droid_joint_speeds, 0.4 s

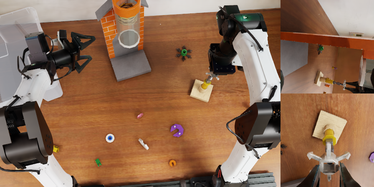R joints -1 111 109 -87 0 94, 365 -254 181, 0 0 -100, -100 8 0, 22. L joints 7 111 77 -6 59 -52, 492 170 172, 49 -80 -33, 17 -29 94, 99. Camera 23 29 893, 37 -3 -93, -8 -100 0

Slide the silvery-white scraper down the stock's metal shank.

[0.00, -0.01, -0.07, 0.05, 0.00, 0.00, 0.80, 0.00, 0.00, 0.00, 0.00, 0.00, 0.00, 0.01]
